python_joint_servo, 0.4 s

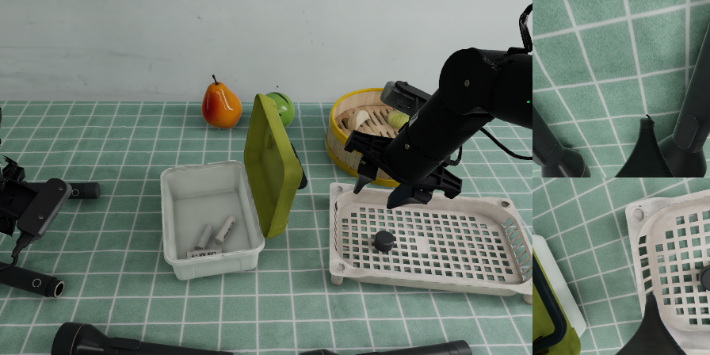R joints 17 113 -89 10 49 31, 441 -133 111, 29 23 -93, -27 -91 -32, 43. L joints 4 113 -80 16 54 97, 404 376 55, 11 25 -96, -98 21 -5, 45. Camera 12 30 522, 74 -3 -67, -2 -100 2
right.servo_j([0.301, 1.969, -1.551, 0.168, 0.862, 0.545])
right.gripper.move(0.043)
left.servo_j([0.067, 1.977, -1.392, 0.286, 0.943, 1.685])
left.gripper.move(0.045)

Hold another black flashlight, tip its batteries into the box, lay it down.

right.gripper.move(0.044)
left.servo_j([-0.052, 2.181, -1.798, 0.480, 1.007, 1.221])
left.gripper.move(0.039)
